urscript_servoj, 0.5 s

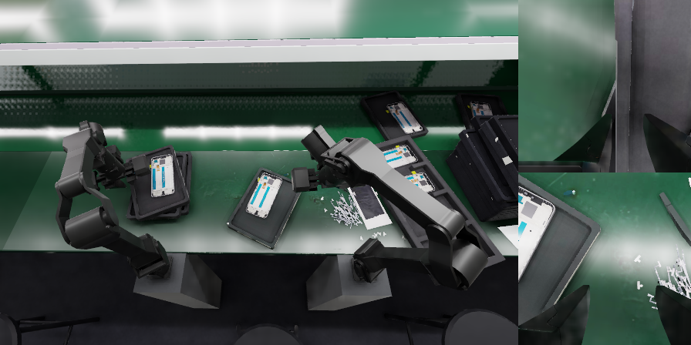R joints 40 70 67 -71 10 33, 203 -174 172, 31 4 -95, 10 -100 -1, 42. L joints 28 86 64 -63 1 4, 240 430 94, 7 3 -100, 40 -92 0, 21. Camera -154 -19 838, 51 3 -86, 1 -100 -3
servoj([0.6935, 1.2181, 1.1644, -1.2438, 0.1732, 0.5745]) # right
rq_move(129) # right
servoj([0.4893, 1.5090, 1.1206, -1.1075, 0.0112, 0.0773]) # left
rq_move(193) # left

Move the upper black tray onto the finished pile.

rq_move(130) # right
servoj([0.4132, 1.3899, 1.2898, -1.2685, 0.0051, 0.0032]) # left
rq_move(180) # left
